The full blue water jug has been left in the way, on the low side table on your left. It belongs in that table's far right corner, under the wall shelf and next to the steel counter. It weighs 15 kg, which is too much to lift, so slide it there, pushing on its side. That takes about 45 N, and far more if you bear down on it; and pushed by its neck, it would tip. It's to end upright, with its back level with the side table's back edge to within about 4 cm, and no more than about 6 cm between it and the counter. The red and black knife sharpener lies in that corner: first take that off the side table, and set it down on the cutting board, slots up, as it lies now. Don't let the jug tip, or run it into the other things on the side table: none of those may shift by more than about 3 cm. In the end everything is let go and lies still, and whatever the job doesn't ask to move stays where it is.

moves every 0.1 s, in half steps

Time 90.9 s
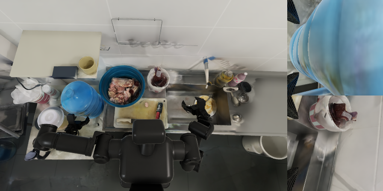C573 R585786336478558578596499528095e575777218 L365830310500575566600500500095e372700255

L492418654539498501500e502500511
L496438606526500502500e503498513
L494420642534498502500e503498515
L498432618530500503500e502498511
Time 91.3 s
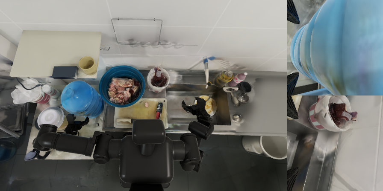C573 R585786336478558578596499528095e575777218 L364830310500575567600500500095e372701255

L497418655537498500500e503498513
L500442600525500499500
L497424639535498500500e502498509
L499442596524500501500e502496511
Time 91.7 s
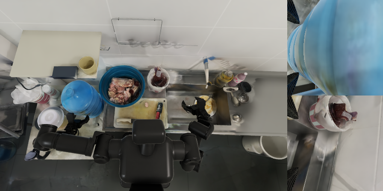C573 R585786336478558578596499528095e575777218 L364829312500574568600500500095e372701255

L497426629533498501500e502498511
L501444593524500501500
L500424635533498501500e502498511
L499444592522498501500e502496511
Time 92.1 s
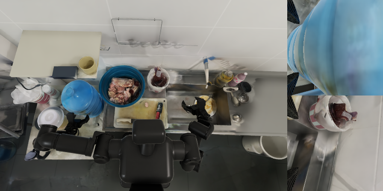C573 R585786336478558578596499528095e575777218 L364829313499573568600500501095e372701254

L497428622531498501500e503496513
L502444589523500499500e502496509
L502418642535500500500e503496513
L504446589522502501500e502496509
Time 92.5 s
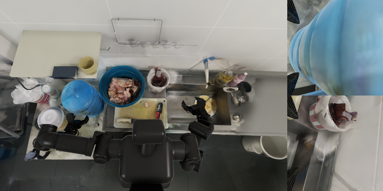C573 R585786336478558578596499528095e575777218 L363829312499573568600501501095e372701255

L508424637533500499500e502496511
L505448587520502501500
L506432618529500500500e502496509
L500500500500500500500
